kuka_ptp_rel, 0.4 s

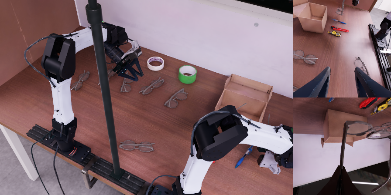R joints -52 97 68 -47 -59 113, 324 -420 187, 75 44 -49, -45 89 9, 3. L joints -3 101 86 -76 58 77, 313 96 239, -4 -85 -53, -98 -8 20, 40. Camera -430 -374 1021, 60 35 -72, 50 -87 0

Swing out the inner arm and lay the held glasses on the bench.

R: PTP_REL {A1 -4.94, A2 5.96, A3 6.33, A4 -2.72, A5 1.12, A6 -0.65}
R: GRIP(0.0)
L: PTP_REL {A1 0.24, A2 0.25, A3 0.68, A4 -1.18, A5 -0.13, A6 0.45}
L: GRIP(40.1)
